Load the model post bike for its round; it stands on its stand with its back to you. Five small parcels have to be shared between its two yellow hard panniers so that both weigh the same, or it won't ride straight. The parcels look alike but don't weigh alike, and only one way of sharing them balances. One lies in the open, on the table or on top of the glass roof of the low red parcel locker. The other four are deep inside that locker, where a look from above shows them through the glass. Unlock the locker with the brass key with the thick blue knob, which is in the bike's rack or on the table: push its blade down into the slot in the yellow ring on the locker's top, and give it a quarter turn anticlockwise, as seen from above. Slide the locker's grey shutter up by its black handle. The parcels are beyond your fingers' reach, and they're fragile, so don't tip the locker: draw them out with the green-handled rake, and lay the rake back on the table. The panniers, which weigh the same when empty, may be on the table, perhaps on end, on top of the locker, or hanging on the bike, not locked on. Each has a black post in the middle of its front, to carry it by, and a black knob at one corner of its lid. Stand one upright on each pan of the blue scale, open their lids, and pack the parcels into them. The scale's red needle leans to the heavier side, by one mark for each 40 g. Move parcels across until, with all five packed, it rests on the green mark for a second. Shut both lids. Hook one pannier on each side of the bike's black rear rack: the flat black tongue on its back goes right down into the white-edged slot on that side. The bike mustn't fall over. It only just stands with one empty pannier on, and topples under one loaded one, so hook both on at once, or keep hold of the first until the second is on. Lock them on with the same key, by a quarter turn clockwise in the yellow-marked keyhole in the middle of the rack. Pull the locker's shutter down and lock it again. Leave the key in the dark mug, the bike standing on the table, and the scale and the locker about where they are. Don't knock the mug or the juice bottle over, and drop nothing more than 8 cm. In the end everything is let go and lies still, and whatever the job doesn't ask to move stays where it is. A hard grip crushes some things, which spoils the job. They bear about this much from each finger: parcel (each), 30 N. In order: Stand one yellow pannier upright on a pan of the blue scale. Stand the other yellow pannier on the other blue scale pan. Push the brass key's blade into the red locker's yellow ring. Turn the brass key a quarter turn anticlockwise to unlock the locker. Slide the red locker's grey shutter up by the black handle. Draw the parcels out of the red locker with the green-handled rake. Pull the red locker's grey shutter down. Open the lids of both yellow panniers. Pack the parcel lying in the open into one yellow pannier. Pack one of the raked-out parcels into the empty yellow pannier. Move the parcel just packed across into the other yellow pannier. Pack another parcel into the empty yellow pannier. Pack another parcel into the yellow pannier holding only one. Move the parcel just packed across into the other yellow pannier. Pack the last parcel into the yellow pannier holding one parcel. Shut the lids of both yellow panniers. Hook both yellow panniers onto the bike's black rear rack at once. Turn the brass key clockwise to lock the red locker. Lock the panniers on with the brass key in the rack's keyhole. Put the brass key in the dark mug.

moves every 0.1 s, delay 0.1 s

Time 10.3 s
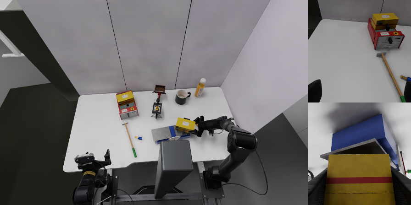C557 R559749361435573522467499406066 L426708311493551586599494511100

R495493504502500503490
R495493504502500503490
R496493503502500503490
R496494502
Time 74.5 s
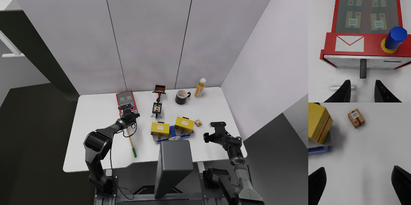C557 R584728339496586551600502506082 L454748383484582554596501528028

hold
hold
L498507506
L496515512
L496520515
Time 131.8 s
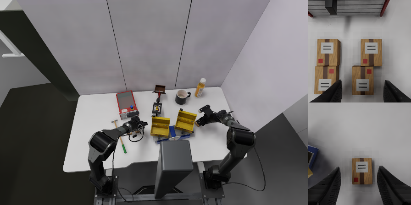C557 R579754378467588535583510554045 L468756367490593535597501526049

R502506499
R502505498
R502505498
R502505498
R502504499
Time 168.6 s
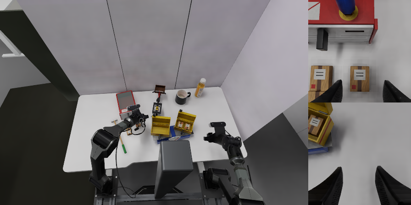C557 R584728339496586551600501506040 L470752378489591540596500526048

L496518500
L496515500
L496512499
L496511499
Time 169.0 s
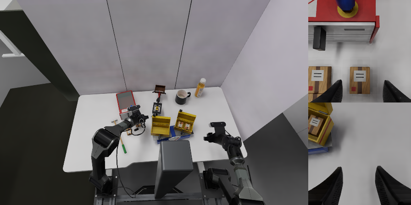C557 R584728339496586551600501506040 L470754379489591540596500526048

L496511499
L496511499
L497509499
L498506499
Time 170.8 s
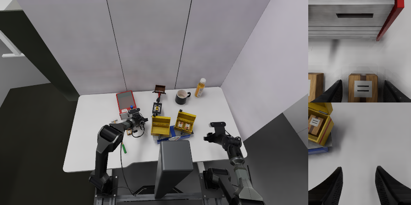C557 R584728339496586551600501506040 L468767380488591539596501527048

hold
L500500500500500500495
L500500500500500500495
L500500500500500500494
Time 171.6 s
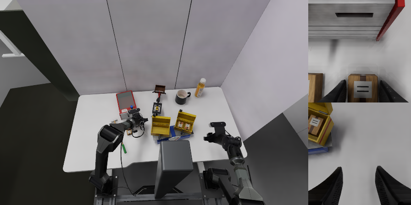C557 R584728339496586551600501506040 L468767380489591539596501527037

L500500500500500500494
L500500500500500500494
L500500500500500500495
L500500500500500500495
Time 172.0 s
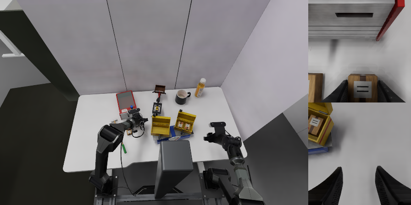C557 R584728339496586551600501506040 L468767380489591539596501527034

L500488500500500500507
L500476500
L499463486500501500500
L500451474500503500500
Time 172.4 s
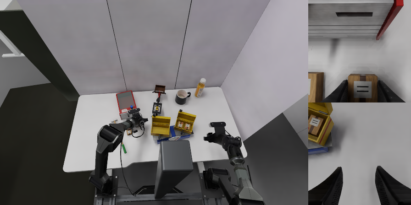C557 R584728339496586551600501506040 L468764379489592538596501527034

L500455464501505500500
L503466458500507500500
L503475456500507500500
L503482470500504500500
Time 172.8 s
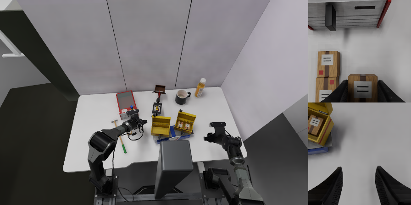C557 R584728339496586551600501506040 L468753367491592539598501521034

L507480472501505499500
L511476470501506499500
L514473464501506499500
L527466465500508499500
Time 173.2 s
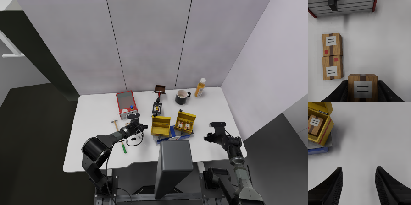C557 R584728339496586551600501506040 L471748358493592539599501514034

L539461468500510499500
L544461475500510499500
L545463482501510498500
L541467486501509498500
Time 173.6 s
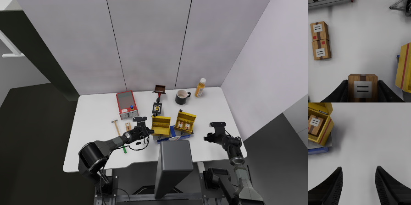C557 R584728339496586551600501506040 L483738350497592539600501504034

L542478496501508499500
L543488505500508500500
L545495511500507500500
L532496507500505500500
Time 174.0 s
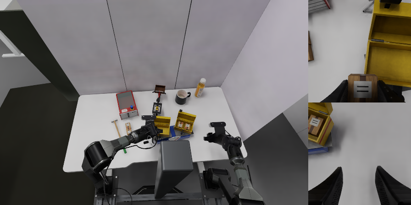C557 R584728339496586551600501506040 L496734351500592540600501497034

L530497507500505500500
L529497507500504499500
L529498508500504499500
L527497506500504499500
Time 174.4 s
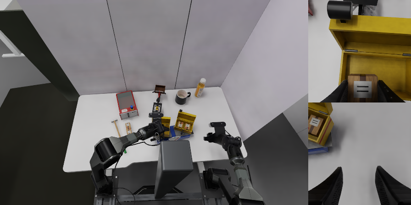C557 R584728339496586551600501506040 L505736355502592540600501494034

L523496505500504499500
L516495502500503500500
L513495501
L513494500501503499500
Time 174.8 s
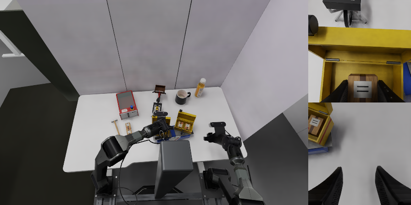C557 R584728339496586551600501506040 L509737357502592540600501492034

L513494501501503499500
L514494501501503499500
L514494501
L513494501
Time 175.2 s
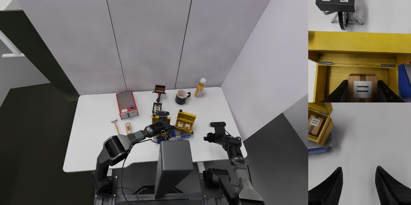C557 R584728339496586551600501506040 L512738358503592540600501490034

L511494500
L508493499
L506492498
L506492498
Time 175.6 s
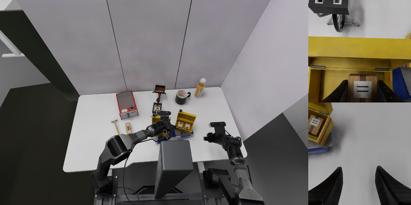C557 R584728339496586551600501506040 L514738359503592540599501490034

L506492498
L505494498
L503496498
L501498499
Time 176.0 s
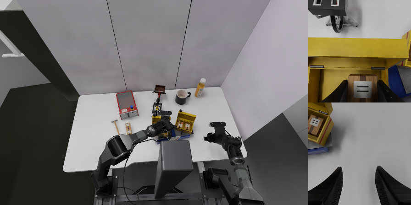C557 R584728339496586551600501506040 L515737358503592540599501489034

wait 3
L501507500
L501516499
L501523499
L501529500
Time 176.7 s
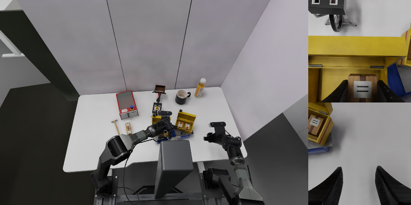C557 R584728339496586551600501506040 L515739358504592540599501489034

L500530500
L500528501
L500519501
L500512501
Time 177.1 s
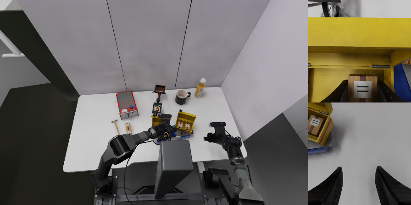C557 R584728339496586551600501506040 L515747358504592540599501489034

L500507501
L499505501
L499506501500500500514
L499505500500500500507
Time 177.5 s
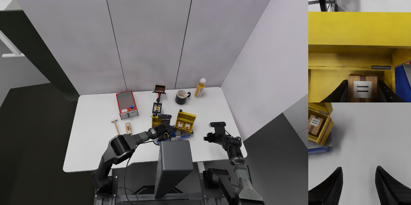C557 R584728339496586551600501506040 L515747358504591540599501488038

L499504500
L498504500
L498503500
L498502500
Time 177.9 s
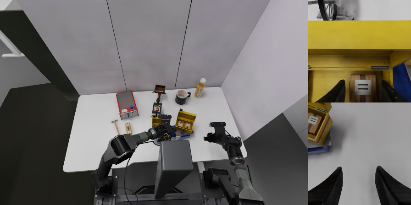C557 R584728339496586551600501506040 L515748358504591540599500488041

hold
L499490500
L499479500
L498472500
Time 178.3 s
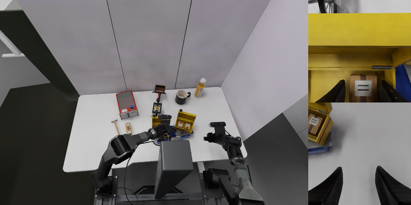C557 R584728339496586551600501506040 L515747358504591540599501488041

L499466500
L500472500
L501480500
L501487499
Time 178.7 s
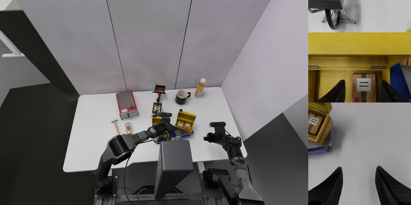C557 R584728339496586551600501506040 L515741358503592540599501489041

L501489499
L501489499
L501489499
L501491500
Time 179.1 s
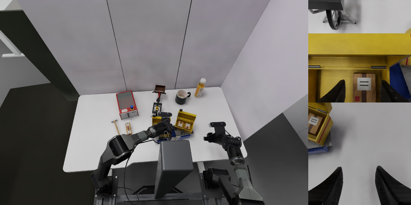C557 R584728339496586551600501506040 L515740358503592540599501489041

L501494500
L501497500
hold
hold
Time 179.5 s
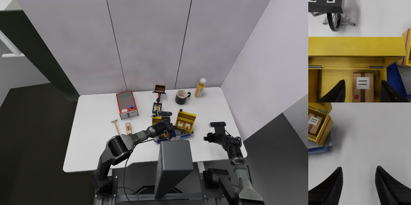C557 R584728339496586551600501506040 L515739358504591540599500489041

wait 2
L485498502500498500500
L470496503500495500500
L458496505500493500500
L453497507500491500500
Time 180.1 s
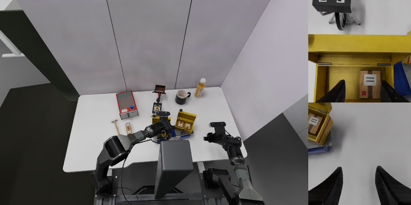C557 R584728339496586551600501506040 L508737358502592540600501491041

L454498508500491500500
L455502508500491500504
L455506508501491500500
L456508508501492500500
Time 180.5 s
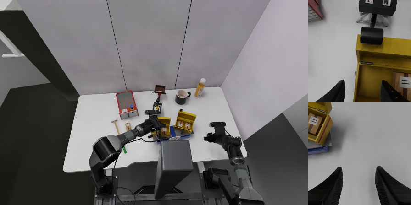C557 R584728339496586551600501506040 L494735359498592539600501501044

L458515508501492500500
L459521508501492500500
L461526507501492499500
L461527507501493499500
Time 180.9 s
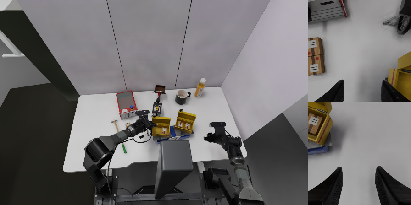C557 R584728339496586551600501506040 L480740360494592539599502510044

L461526507501493499500
L461526507501493500500
L464525506501493500505
L468522505501494500505
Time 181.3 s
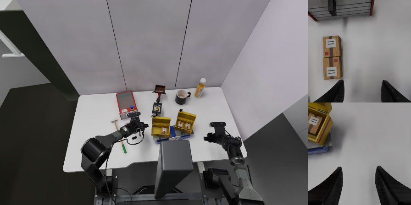C557 R584728339496586551600501506040 L467748362491592539598502518046

L474519504500495499500
L478516503500496499500
L482515502500497499500
L488512501
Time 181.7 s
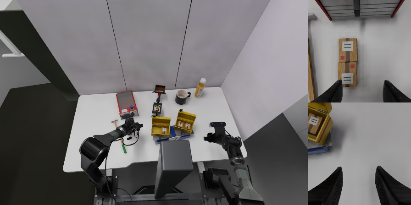C557 R584728339496586551600501506040 L460752363490592539597501523049

L490511500
L491511499499499500500
L490511499499498501500
L489512499
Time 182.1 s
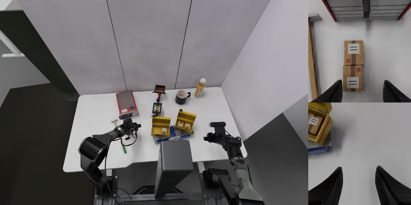C557 R584728339496586551600501506040 L458753363490591539597500524049

L489513499
L489514498499498500500
L491513498
L494511497
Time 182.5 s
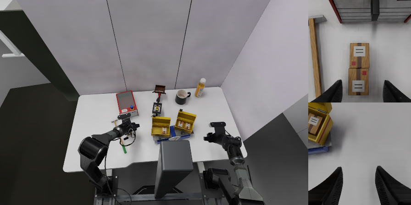C557 R584728339496586551600501506040 L455754364490591540597500526049

L496510497
L497510496
L497510496
L497510496
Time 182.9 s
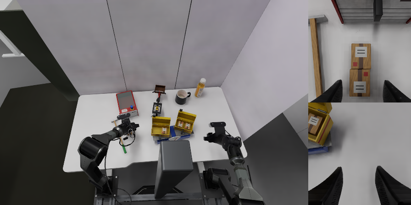C557 R584728339496586551600501506040 L455755364490591540597500526049

L498508497
L499505499
L499502500
hold
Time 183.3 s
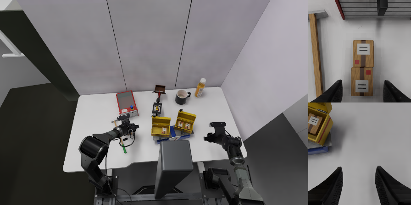C557 R584728339496586551600501506040 L454756363489591539596500526049

hold
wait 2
L500508501
L499516503500499500500
L499521504
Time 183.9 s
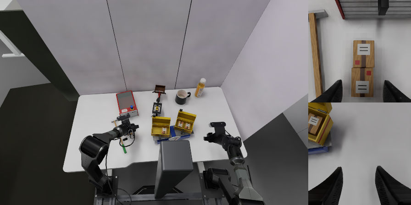C557 R584728339496586551600501506040 L454759363489592539596501526049

L499521505
L499520505
L499518504
L500512503
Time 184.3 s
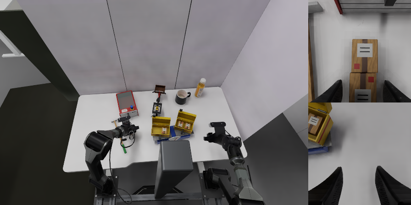C557 R584728339496586551600501506040 L453766365489592539596501527049

L500505502
L500501501
hold
L500500500500499500495
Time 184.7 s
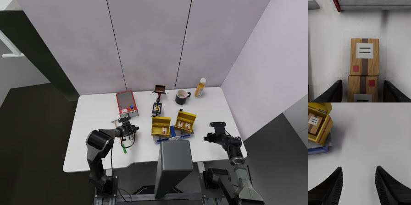C557 R584728339496586551600501506040 L453767365489591539596500527049

L499500500500499500495
L500500500500499501494
L500500500500500501494
L500500500500500500494
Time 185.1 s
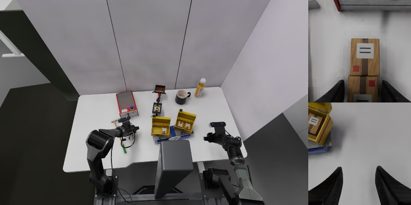C557 R584728339496586551600501506040 L453767365489592539596500528041

L500499501500500500494
L500499501500500500494
L500499501500500500494
L501499501500500500494
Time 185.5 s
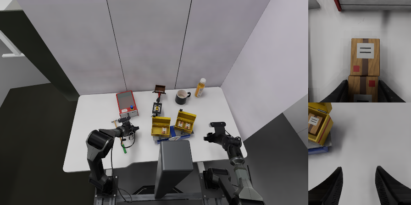C557 R584728339496586551600501506040 L453767365489592539596500528034

L501499501500500500494
L501499501500500500495
L500499501500500500507
L500489501
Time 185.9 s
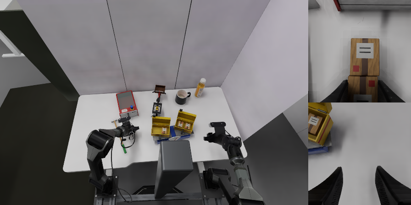C557 R584728339496586551600501506040 L454767365489592539596500527034

L500478501
L505464493501502500500
L510453485501504500500
L522453473501508500500
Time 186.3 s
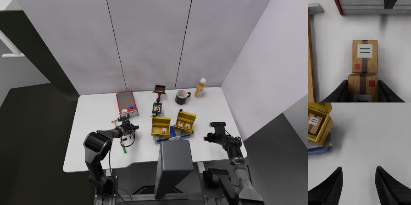C557 R584728339496586551600501506040 L454759363489592538597501526034

L531458465500511500500
L542462468500513499500
L547464474500513500500
L552463483501513499500
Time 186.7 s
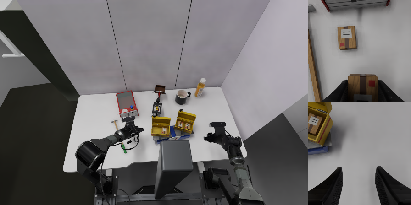C557 R584728339496586551600501506040 L467747354494592539599501514034

L554462488501513499500
L550468495501511499500
L546475501501509500500
L539485504500507501500
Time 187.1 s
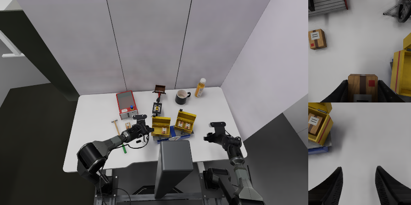C557 R584728339496586551600501506040 L484736353500591541600499501034

L535494506500506501500
L530500506500506501500
L526503506500505500500
L522503505500504500500
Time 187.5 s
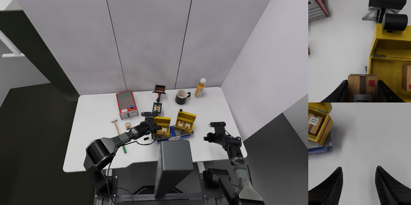C557 R584728339496586551600501506040 L494736356502592540600500495034

L519502504500503500500
L513500501
L511500501500502500500
L510500501
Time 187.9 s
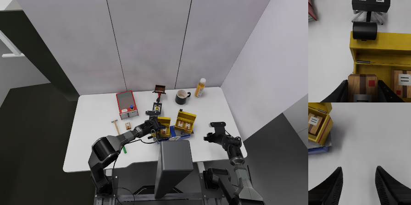C557 R584728339496586551600501506040 L499737358503592540600500493034

L510500501500502500500
L510500501
L511500501501503500500
L510500501
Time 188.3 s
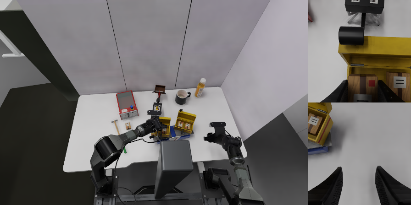C557 R584728339496586551600501506040 L501738359503592540600500492034

L508500499
L505499499
L503498499
L502498499
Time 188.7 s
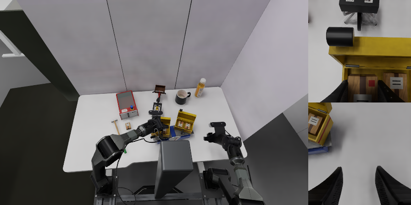C557 R584728339496586551600501506040 L502738359503592540600500491034

L502498499
L502498499
L502498499
L501498500
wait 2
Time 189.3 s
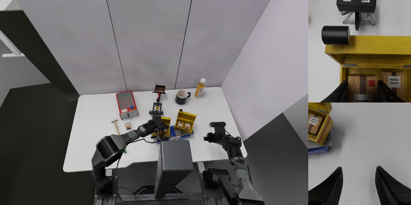C557 R584728339496586551600501506040 L503738359504592540599500490034

hold
L500508501
L501517501
L500524500
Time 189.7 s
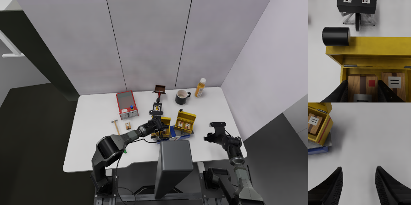C557 R584728339496586551600501506040 L503739359503591541599501490034

L500529499
L500529499
L501527499
L500519500
